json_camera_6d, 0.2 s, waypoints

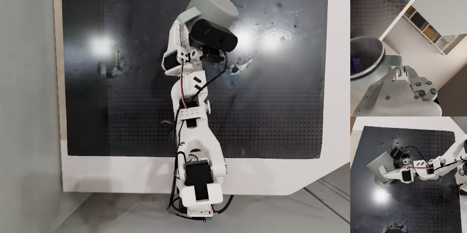R 0 -164 415, -14 -99 6, -71 6 -70, 4. Camera 544, -6 8 -100
{"arm": {"position": [0.000, -0.164, 0.415], "rotation": [-0.687, 0.141, 0.713, -0.713, 0.058, -0.699], "gripper": 0.004}}

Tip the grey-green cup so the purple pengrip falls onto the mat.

{"arm": {"position": [-0.015, -0.162, 0.438], "rotation": [-0.454, 0.068, 0.889, -0.875, 0.153, -0.458], "gripper": 0.000}}
